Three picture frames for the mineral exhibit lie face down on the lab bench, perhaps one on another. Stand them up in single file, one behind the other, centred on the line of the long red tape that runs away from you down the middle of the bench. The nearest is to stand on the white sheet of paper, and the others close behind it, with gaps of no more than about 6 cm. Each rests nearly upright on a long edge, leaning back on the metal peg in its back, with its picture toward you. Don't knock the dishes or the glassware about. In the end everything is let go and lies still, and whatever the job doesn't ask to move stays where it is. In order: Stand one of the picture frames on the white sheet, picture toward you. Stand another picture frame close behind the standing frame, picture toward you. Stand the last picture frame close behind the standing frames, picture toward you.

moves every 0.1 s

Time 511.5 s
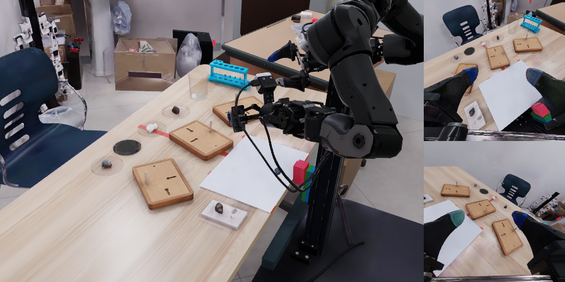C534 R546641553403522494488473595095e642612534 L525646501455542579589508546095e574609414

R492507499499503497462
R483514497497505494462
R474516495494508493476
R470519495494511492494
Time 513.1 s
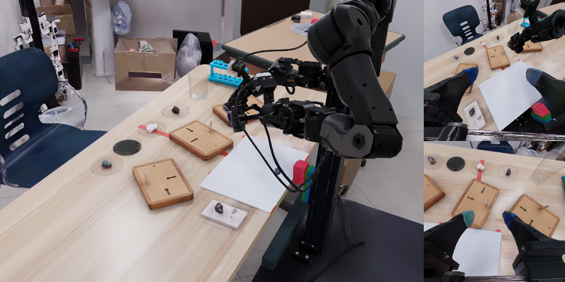C534 R514669550433568529538498592056e603632524 L525646501455542579589508546095e574609414

R486508496496506495500e479500512
R489507498497505496500e484500517
R494504500500501497500
R496504500500501498500
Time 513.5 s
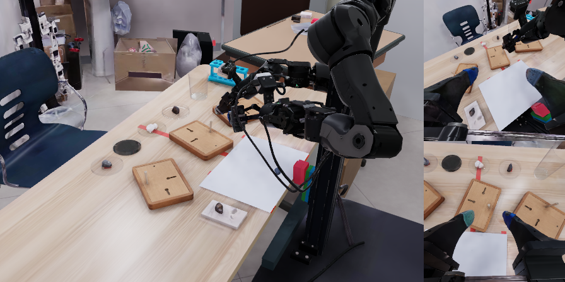C534 R510671549438572531544499590056e596632527 L525646501455542579589508546095e574609414

R496506500499502498500
R495506500498502498500e492499514
R495505499498502498500e492498515
R495504502
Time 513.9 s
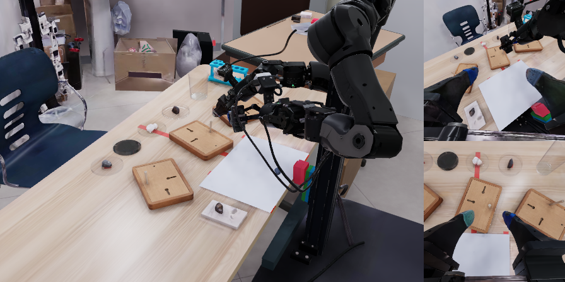C534 R508673549441574531547500588056e594632529 L525646501455542579589508546095e574609414

R496505500500501499500
R498503499
R499500498
hold
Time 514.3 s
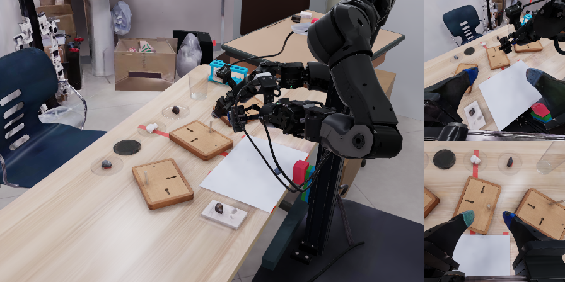C534 R508675549442575532547500588056e592631530 L525646501455542579589508546095e574609414

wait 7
R493509501
R489518502500499500500
R493517501
R496516502500499498494
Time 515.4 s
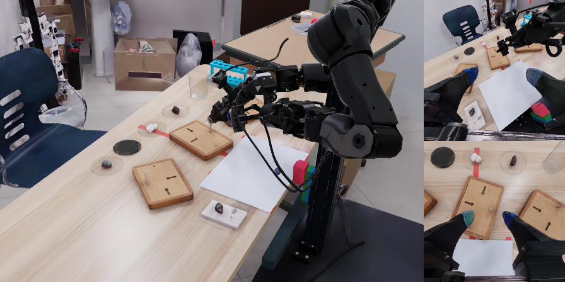C534 R505679550441574532547499589055e589631530 L525646501455542579589508546095e574609414

R495515502500499499494e491497509
R496515501e492497510
R498512503
R499511504
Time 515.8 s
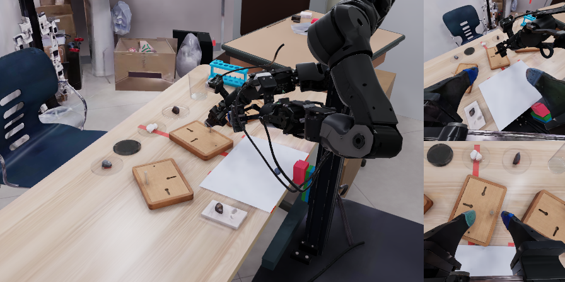C534 R503684550441575531546500589051e586630532 L525646501455542579589508546095e574609414

R499510502
R499507500
R499506499499500500493
R499508500499500500493e495498506
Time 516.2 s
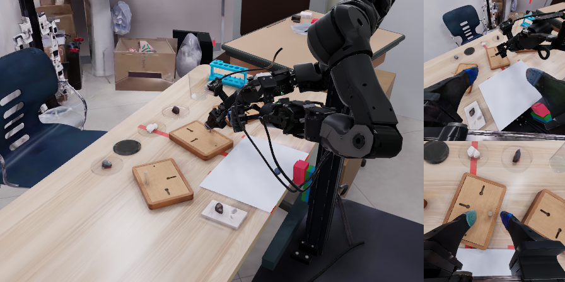C534 R502686551441575531547500588046e584629532 L525646501455542579589508546095e574609414

R498509500e494497507
R499505502502499499460
R502503503501500499460
R502502501500500499471
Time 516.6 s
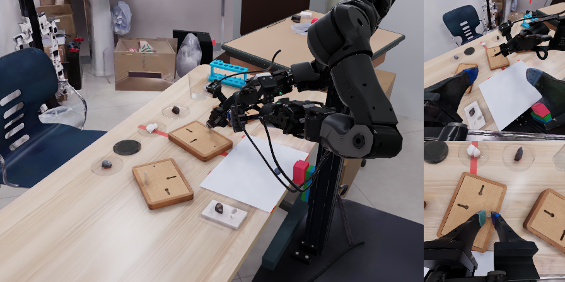C534 R501687551441575531547500588008e582628533 L525646501455542579589508546095e574609414

R501502500500499500491
R501502500500499500494
R502502499500499499494
R502502500500500499494
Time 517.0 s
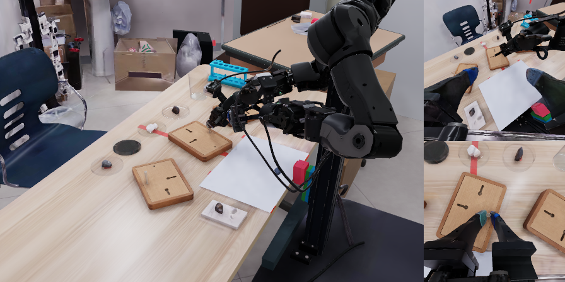C534 R501687551441575531546500589007e583628534 L525646501455542579589508546095e573609414

R501502500
hold
R501501500
R502501500
R501501500
hold
R502489496 L500499498500503503468
R504478492 L499499495499507506468
R504471482497493503494 L499502491497511510481
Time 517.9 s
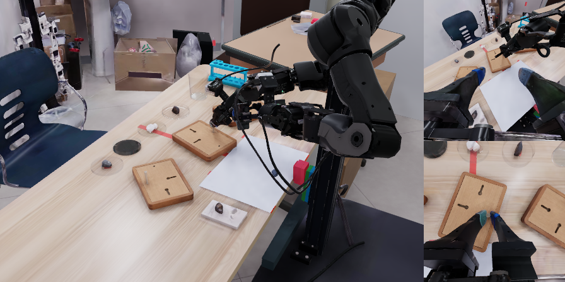C534 R505685548445578529546500589007e586629534 L525645500458539582591513540065e572608413

R502468474493486506494 L499504488496513512500
R498475483496489506494 L499505491497508507500
R498481484495489506494 L499505491497509507500
R501482480492486505494 L500504490497513511500
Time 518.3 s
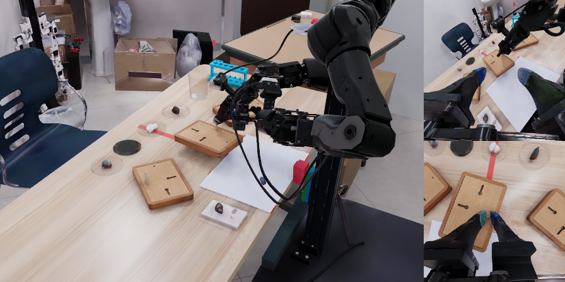C534 R507679541439578512530509595007e592630538 L525646497467536587593527525063e567603410

R503482478491484505494 L498506486496515513500
R503483478490484505494 L498507485496515512500
R502483478490484505494 L498507485495514512500
R502483479490484505494 L499506485495514512500
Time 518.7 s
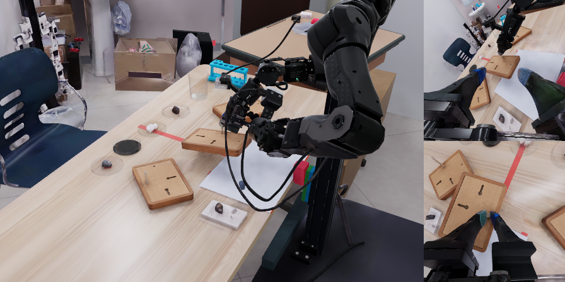C534 R510675531438577485506524597007e597630542 L525647492480535591589545503063e561599408

R502484479489484504494 L499504485495515512500
R502485479489485504494 L498504484495515513500
R501483480489485504494 L498504484495514513500
R501483481489485503494 L499504483495514512500
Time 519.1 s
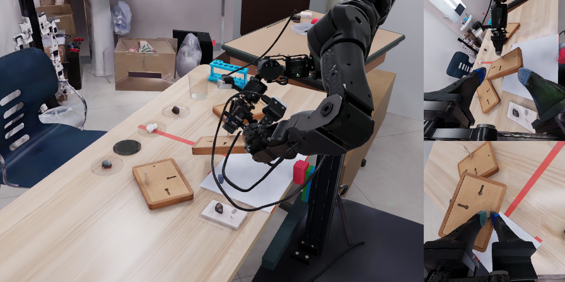C534 R514673521445573459484539591007e597629544 L525649486493538592578559481063e555594406

R501485481489486502494 L499503483495514512500
R501485480488486502494 L498502483495514513500
R502485479488485501494 L499501483494513513500
R502485480490486501494 L499501483494512512500
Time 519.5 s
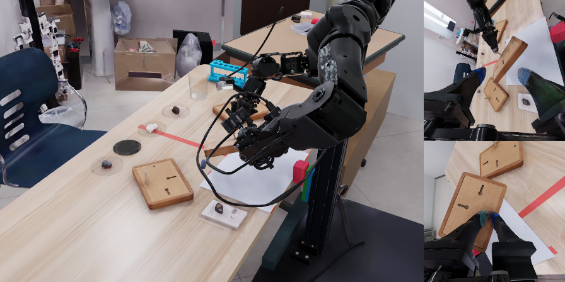C534 R518670514457567439468552579007e594628546 L525649480504544590561570463063e551589406

R498487485493491502494 L500500489497508508500
R497487486493493502494 L499500491497506507500
R498488486493493501494 L500500491497507507500
R497487486493493501494 L500499492498506506500
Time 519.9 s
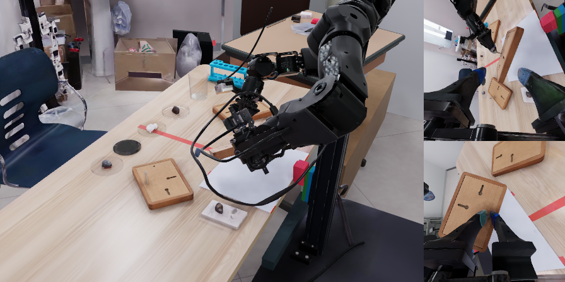C534 R520668510467563430461559571007e591627547 L525649476508548587549574455063e551586405

R496487487494494502494e490496505 L500499493498505505500e511505499
R496489490495496503494e492496506 L500500494498503504500e513508499
R497490492496496502494 L498499497499501504500
R498491493496496501494 L499499499499503505500
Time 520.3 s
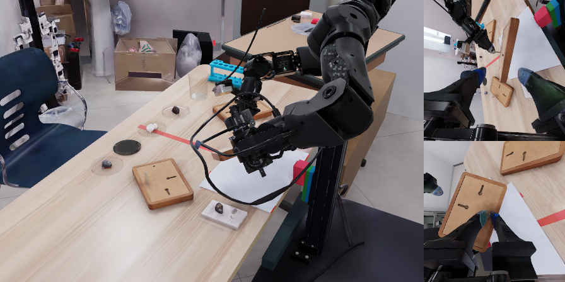C534 R521667506473560425457562565007e588626548 L525649474509551585542576450063e554588405

R496489492495496502494 L500500500499504505500
R495488491495497502494 L501500500499503503500e507506500
R494489493496499503494 Le507507500
R494491495497500503494 L499498501
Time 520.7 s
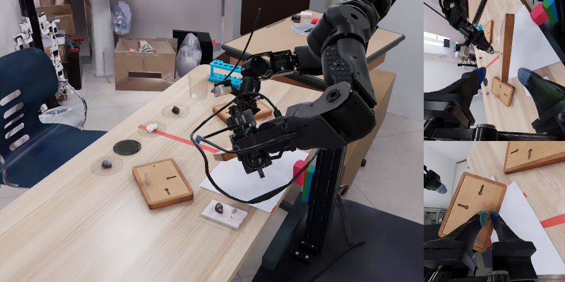C534 R521666505477559423455564562007e587626548 L526649474510553584538576448063e556589405

R494492496497500503494
R494491496497500503494
R494490496497500503494
R495492497498500503494
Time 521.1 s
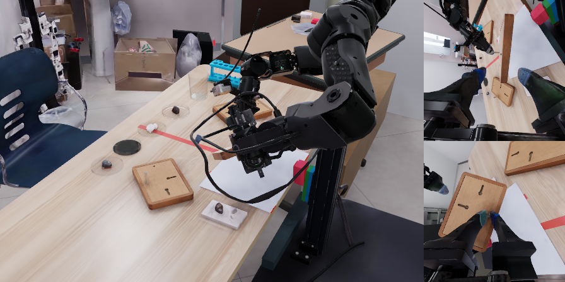C534 R520665504476557422454564561007e586625548 L526649474510553584538577448063e556589405

R497495498
R498497499
R499498499
hold
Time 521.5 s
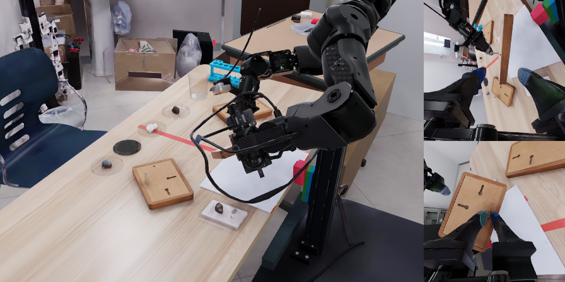C534 R520664504476557421453564561007e586625547 L526649474510552585538577448063e556589405

hold
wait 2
L503505506503500502500
L505510512506501504500
L508519518504500502490
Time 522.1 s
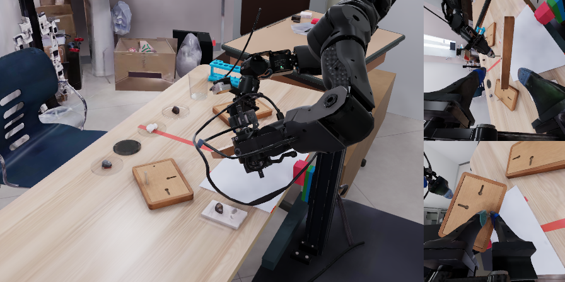C534 R520664504475556421453564561007e586625547 L527651478509548587534581452061e555592406

L507524523502499501490
L506516517501500500494
L503511513501500500489
L501512513500499500489
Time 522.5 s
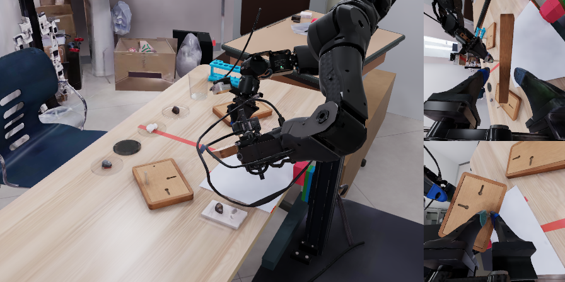C534 R520664504475556421453564561007e586625547 L529657485509546588532583454046e555599408

L502509508499499499460
L500504502499499499460
L499502499499499500472
L499501500500500500479
